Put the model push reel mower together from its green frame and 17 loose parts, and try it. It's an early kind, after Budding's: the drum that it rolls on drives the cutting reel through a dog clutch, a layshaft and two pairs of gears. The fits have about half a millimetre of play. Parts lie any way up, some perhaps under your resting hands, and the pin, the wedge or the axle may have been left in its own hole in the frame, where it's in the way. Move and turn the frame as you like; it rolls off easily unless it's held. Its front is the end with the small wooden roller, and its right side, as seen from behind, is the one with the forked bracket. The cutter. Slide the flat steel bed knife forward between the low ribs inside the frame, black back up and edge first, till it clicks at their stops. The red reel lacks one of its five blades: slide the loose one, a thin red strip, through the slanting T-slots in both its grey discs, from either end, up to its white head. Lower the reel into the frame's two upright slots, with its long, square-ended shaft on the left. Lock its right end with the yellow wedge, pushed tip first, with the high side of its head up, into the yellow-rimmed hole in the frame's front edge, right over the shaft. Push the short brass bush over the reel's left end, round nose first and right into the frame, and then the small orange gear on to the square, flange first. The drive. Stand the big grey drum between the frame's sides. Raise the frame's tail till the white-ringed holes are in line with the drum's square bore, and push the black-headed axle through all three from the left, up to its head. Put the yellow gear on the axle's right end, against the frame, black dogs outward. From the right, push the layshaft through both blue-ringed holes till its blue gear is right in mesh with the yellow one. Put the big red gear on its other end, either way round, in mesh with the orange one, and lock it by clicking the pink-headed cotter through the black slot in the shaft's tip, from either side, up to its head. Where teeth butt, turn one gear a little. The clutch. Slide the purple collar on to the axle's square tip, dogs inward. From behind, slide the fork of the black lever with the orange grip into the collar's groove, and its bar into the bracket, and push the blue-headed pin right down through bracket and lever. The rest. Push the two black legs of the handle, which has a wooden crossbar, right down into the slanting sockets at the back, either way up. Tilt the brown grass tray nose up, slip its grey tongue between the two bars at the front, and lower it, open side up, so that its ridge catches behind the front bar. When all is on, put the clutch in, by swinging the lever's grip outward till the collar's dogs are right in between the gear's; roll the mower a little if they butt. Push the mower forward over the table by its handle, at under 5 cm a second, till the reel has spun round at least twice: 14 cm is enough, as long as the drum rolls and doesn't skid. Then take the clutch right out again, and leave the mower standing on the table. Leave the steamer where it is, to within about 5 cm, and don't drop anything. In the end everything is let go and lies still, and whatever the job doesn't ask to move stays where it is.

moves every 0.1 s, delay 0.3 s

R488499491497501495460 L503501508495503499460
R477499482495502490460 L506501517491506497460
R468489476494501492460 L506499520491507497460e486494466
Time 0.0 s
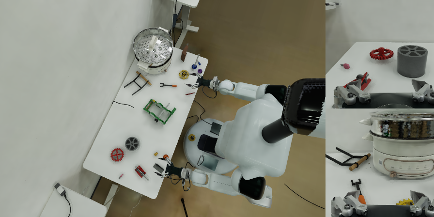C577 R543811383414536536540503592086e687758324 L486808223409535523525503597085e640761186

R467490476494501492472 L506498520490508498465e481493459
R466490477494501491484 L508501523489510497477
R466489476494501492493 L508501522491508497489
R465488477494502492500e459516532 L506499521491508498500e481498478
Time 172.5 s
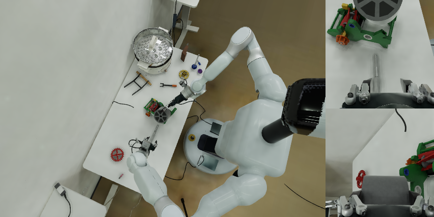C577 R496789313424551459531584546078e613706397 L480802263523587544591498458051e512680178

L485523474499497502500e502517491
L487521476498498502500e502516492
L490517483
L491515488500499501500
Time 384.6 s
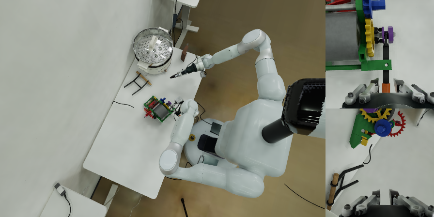C577 R513792379406508467505408462018e635712397 L527817318484598514574503567027e507716229

R511501507492507503500
R505500503496504502500
R504500501497503502500
R505498503496505502500
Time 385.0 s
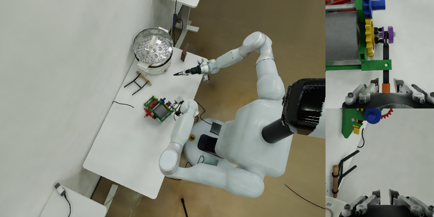C577 R518791384402498481507403475018e638715396 L527817318484598514574503567027e507716229

R506500503495505502500e506506498
R506499503495504502500
R506500505496504502500
R505499504496504502500
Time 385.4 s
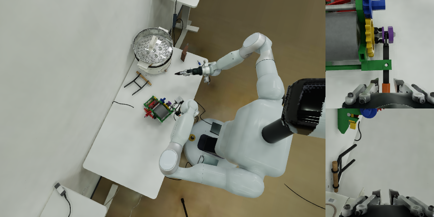C577 R520791385401494488508402481018e639716396 L527817318484598514574503567027e507716229

R503500502498502501500
hold
hold
hold
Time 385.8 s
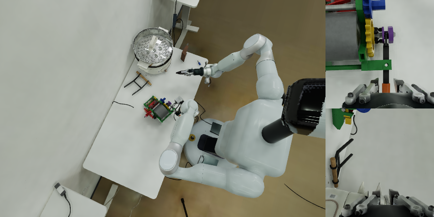C577 R522791387401492492509402484018e640718395 L527817318484598514574503567027e507716229

hold
R506498505494506503500
R513497511489511506500
R518502510487512506500
R518503511487512505500
R518503511487512505500
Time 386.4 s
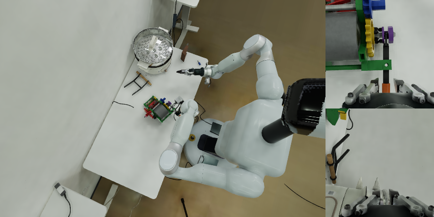C577 R526789391401485504514401493018e640720394 L527817318484598514574503567027e507716229

R518502511487513506500e511515493
R518503510486513506500e513517491
R519504510486513506500
R519504510486512506500
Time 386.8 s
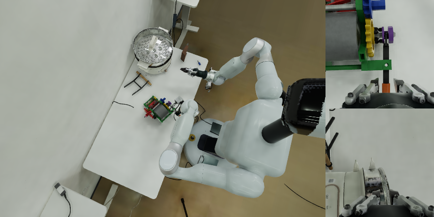C577 R533789397406479525523403508018e642725392 L527817318484598514574503567027e507716229

R518504509486511506500
R518504509486512505500e515512491
R518504509486512505500e518513489
R521506510485512506500
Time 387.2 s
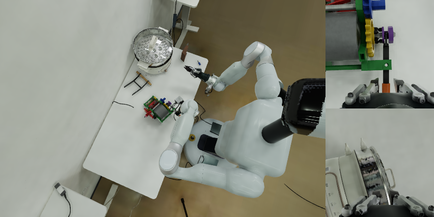C577 R540790401413478544533408520018e646729390 L527817318484598514574503567027e507716229

R521507510485512506500
R519506509485512505500
R520506508485512505500
R520506507485512506500e520511487
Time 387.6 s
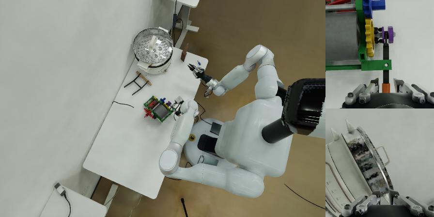C577 R548792406425483564547418532018e653734385 L527817318484598514574503567027e507716229

R520508507485512506500e518510487
R519510506485511505500
R518509506485511505500
R517508505484511505500e517504489
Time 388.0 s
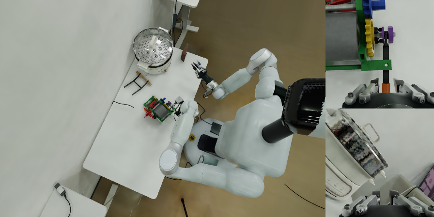C577 R556794410437491577558428539018e658737382 L527817318484598514574503567027e507716229

R518509504484510505500e518504488
R519511504484510505500
R518512504484510505500
R515510502484509505500e516501490
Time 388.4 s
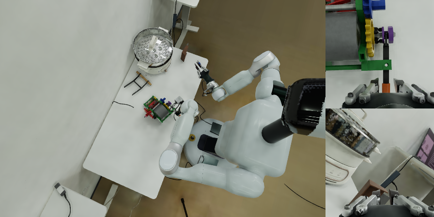C577 R563798412450506587569442544018e664739378 L527817318484598514574503567027e507716229

R515510503484509505500e520501488
R518513502483509505500
R515513500483508505500
R513511501484508504500e514494494
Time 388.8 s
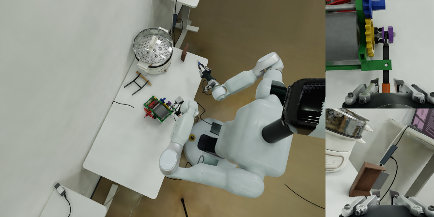C577 R570803414462524589579458545018e669738376 L527817318484598514574503567027e507716229

R513511501484507504500e516495492
R515514499483508505500
R514514499483507505500
R511512500484506504500
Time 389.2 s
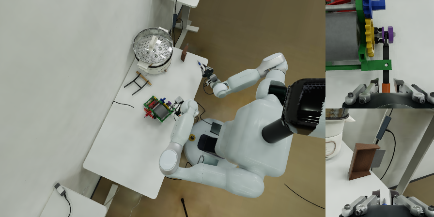C577 R576810414470545584586475544018e674735374 L527817318484598514574503567027e507716229

R511511501484505504500e511480503
R509512501485504504500e511483501
R509511503488504503500
R506507503493502501500
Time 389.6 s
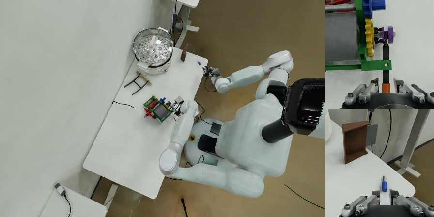C577 R581817412474564572591492540018e679729374 L527817318484598514574503567027e507716229

R502505507
R499506507
R498506506
R498506504
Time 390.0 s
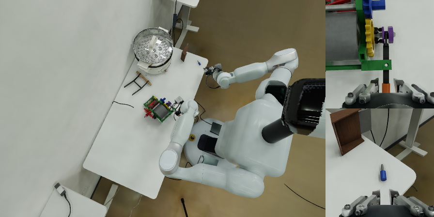C577 R583821413474571566593499537018e681726374 L527817318484598514574503567027e507716229

R498506504
R498506505
R499505503
R499503501
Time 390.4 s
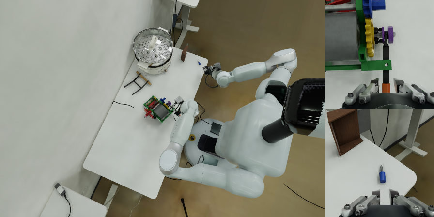C577 R582823415474571566593499537018e681727374 L527817318484598514574503567027e507716229

hold
hold
hold
hold
